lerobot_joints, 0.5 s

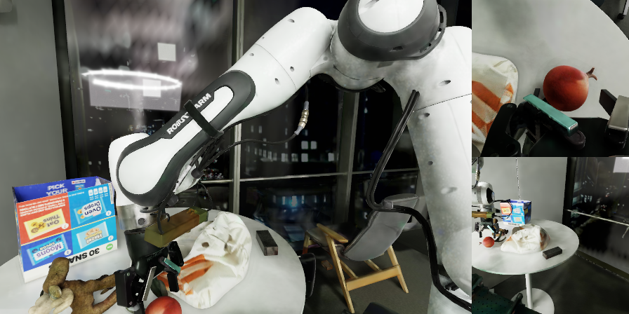R joints 5 19 30 -119 -6 122 15, 422 301 66, -23 -7 -97, -39 92 2, 87. Camera 7 468 429, 75 -65 -13, -66 -75 2
{"j1.pos": 4.8, "j2.pos": 18.6, "j3.pos": 30.0, "j4.pos": -119.5, "j5.pos": -6.4, "j6.pos": 122.4, "j7.pos": 15.0, "grip.pos": 100}

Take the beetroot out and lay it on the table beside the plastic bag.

{"j1.pos": 4.5, "j2.pos": 7.9, "j3.pos": 30.4, "j4.pos": -117.4, "j5.pos": -1.4, "j6.pos": 111.7, "j7.pos": 12.5, "grip.pos": 100}
